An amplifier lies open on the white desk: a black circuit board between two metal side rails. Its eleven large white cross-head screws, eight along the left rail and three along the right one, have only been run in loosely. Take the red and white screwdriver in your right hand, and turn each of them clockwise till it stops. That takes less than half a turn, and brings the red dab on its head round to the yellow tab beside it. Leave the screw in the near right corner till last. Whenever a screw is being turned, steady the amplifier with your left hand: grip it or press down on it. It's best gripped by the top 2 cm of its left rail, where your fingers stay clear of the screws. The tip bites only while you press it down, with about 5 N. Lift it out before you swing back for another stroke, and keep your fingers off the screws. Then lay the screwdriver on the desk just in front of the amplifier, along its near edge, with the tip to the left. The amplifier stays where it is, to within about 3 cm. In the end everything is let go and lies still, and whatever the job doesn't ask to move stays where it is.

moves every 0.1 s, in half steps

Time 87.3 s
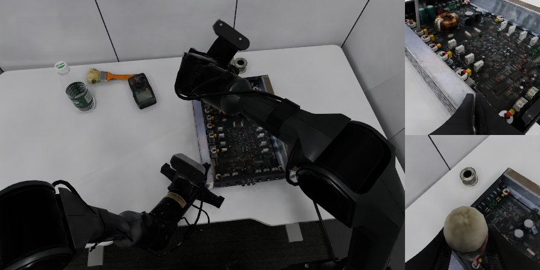C561 R520627366531566568578523442028 L508665318547545576585501447000

R500514476500532498490 L463594461472504524500
R499480492506516501490 L463594461472504524500
R498472496506504501490 L463594463472504526500
R496468496508500501490 L463594463472504526500
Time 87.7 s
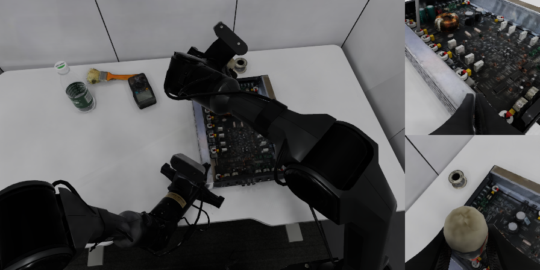C561 R521627364537567564571524434028 L508665318547545576585501447000

R496470498508500501490 L463594461472504526500
R496472498506500501490 L465594461472504524500
R496472498506500499490 L465594461472504524500
R496472498508498499490 L463594461472504526500
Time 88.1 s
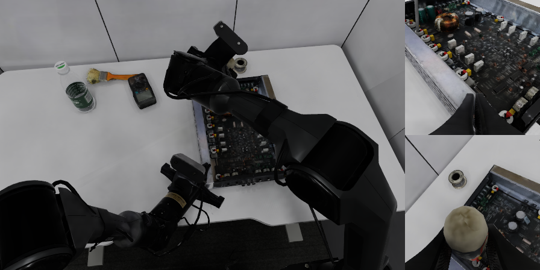C561 R521626364537567564570525433028 L508665318547545576585501447000

R496474498508498499490 L463594461472504526500
R498476500506498499490 L463594461472504526500
R500480500506498499490 L463594463472504524500
R504486502 L463594463472504524500
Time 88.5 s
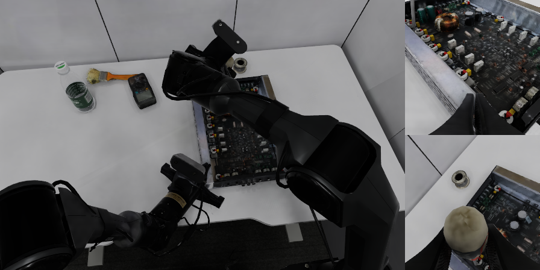C561 R520624363536566566571526435028 L508665318547545576585501447000

R504490502 L463594461472504526500
R502496502 L463594461472504526500
L463594461472504526500
L463594461472504524500
